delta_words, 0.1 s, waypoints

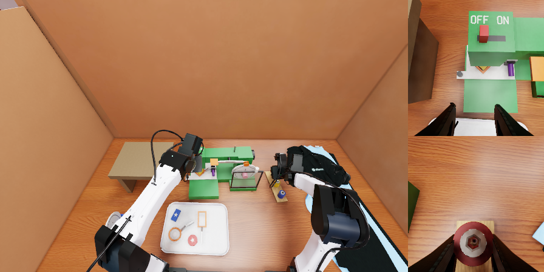R 367 783 500, -6 74 67, 100 0 9, 31. L -77 592 415, 0 82 57, 100 0 0, 36. Camera 863, -2 71 70, 100 3 0

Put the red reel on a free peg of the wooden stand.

R down 18 tipaway 0 close 11 L right 0 tipaway 0 close 1
